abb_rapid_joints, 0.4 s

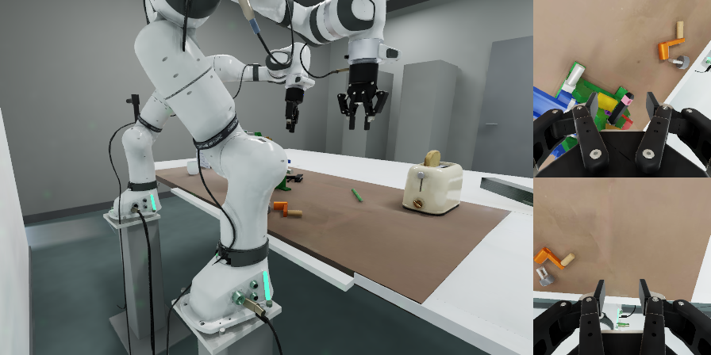R joints -9 -37 -2 -133 -2 97 -13, 352 -476 304, 0 0 -100, 8 -100 0, 42. L joints -31 34 -29 -55 3 82 5, 453 -96 279, -23 -9 -97, -81 -53 24, 61. Camera -346 -914 327, 62 75 -22, 77 -64 0
T_ROB_R: MoveAbsJ [-9.2,-36.5,-2.4,-133.2,-1.9,97.0,-13.0], vmax, fine, tool0;
T_ROB_R: g_MoveTo 42.1;
T_ROB_L: MoveAbsJ [-30.8,34.4,-29.3,-55.3,2.6,81.9,5.5], vmax, fine, tool0;
T_ROB_L: g_MoveTo 61.2;

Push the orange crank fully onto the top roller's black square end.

T_ROB_R: MoveAbsJ [-8.3,-35.5,-2.9,-132.7,-2.2,97.0,-12.6], vmax, fine, tool0;
T_ROB_L: MoveAbsJ [-36.8,31.1,-28.0,-65.2,8.1,91.4,-6.7], vmax, fine, tool0;
T_ROB_L: g_MoveTo 61.5;
